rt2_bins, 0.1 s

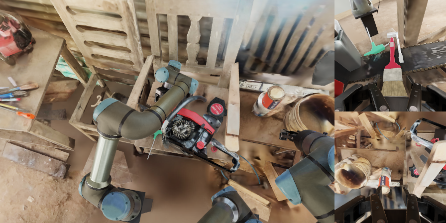R 375 -359 442, 51 -2 -86, 0 100 -2, 46. L 566 222 35, -64 22 -74, 49 86 -16, 60. Camera 73 -1 1198, 39 14 -91, 18 -98 -8

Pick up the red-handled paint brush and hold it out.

0 128 128 128 128 128 128 121 127 128 127 128 128 128 82
